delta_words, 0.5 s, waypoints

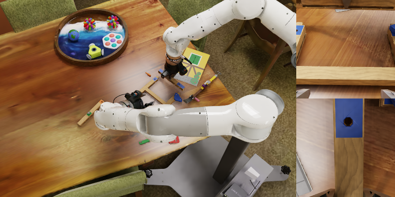R 116 1154 809, 0 100 0, -69 0 -73, 19. L -4 1150 681, 59 53 61, 73 -1 -69, 56. Camera 1204, 0 86 51, 100 0 0

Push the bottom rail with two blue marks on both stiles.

R left 1 down 7 tipaway 0 close 19 L right 10 down 15 away 10 tipaway 0 open 1
